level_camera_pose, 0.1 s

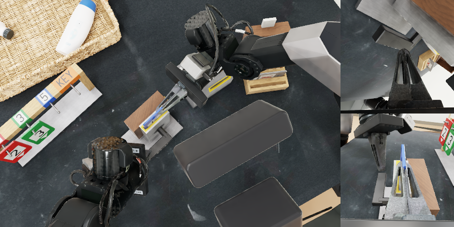R -17 657 150, -72 1 -69, -69 1 72, 4. L -50 713 62, 30 82 49, -5 -49 87, 0. Camera 817, 0 98 21, 100 0 0
R496664288428501431431501572004 L487678265530582549495451587000

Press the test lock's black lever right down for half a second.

R496666287428501431431501572000 L487681265530583548495452587000
